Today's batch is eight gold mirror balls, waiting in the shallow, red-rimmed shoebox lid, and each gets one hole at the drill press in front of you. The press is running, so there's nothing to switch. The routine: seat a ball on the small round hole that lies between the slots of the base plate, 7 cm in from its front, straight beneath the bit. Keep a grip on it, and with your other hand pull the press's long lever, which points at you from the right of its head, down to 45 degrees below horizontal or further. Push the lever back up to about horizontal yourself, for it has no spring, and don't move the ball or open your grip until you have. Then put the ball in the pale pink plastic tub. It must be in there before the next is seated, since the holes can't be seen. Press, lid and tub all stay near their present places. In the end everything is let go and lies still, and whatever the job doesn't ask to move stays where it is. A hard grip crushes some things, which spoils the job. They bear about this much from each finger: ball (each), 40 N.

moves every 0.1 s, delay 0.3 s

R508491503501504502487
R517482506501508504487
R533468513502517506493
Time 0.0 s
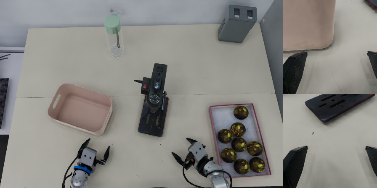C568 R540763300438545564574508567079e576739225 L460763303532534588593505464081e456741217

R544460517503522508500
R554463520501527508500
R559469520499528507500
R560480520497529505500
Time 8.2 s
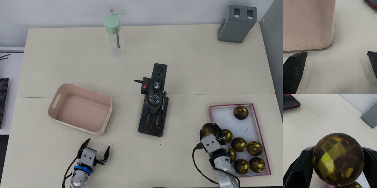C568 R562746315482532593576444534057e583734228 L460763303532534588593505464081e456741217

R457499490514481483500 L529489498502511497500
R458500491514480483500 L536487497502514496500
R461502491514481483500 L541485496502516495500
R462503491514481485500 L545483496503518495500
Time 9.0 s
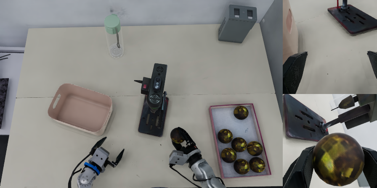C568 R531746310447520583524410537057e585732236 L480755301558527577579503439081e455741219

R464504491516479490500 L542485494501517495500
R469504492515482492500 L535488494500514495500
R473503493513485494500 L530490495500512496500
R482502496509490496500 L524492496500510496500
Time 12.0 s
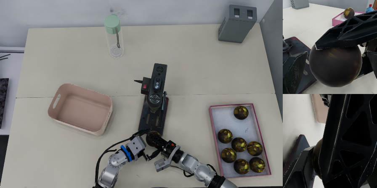C568 R509748306420512559491401508057e581732248 L517748304584518552553497415081e461746238

hold
hold
hold
L500498501500500500494
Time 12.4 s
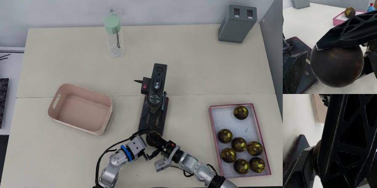C568 R509748306420512559491401508057e581732248 L517748305583518553554498416081e461746239

L500498502500500500494
L499499501500500500487
L499500500500500499487
L499500500500500499487
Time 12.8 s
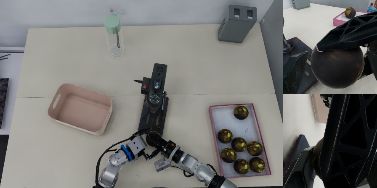C568 R509748306420512559491401508057e581732248 L517747305583518553554499416077e461746239

L499501501499499500487
L498502501499499500487
L499502500499500500491
L499501500499500500492
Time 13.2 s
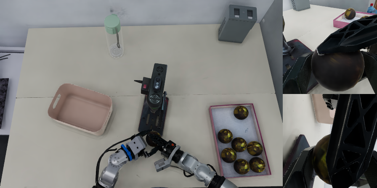C568 R509748305420512559491401508057e581732248 L517747305583518553554500416057e461746239

L499501500499499500494
L499501500499499500494
L499501500499500500504
R500499500500500500525
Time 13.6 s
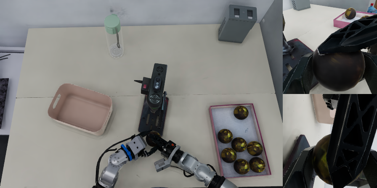C568 R509748305420512559491401508057e581732248 L517747305583518553554499416056e461746239

R500499500500500500525
R500500500500500500515
L501498499
L501498499
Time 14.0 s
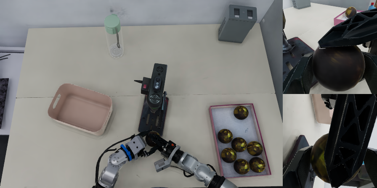C568 R509748305420512559491401508080e581732248 L517748305583519553554499416056e461746239

L501498499
L501498499
R510499493 L492501509500498501500
R521498486 L483504518499496502500
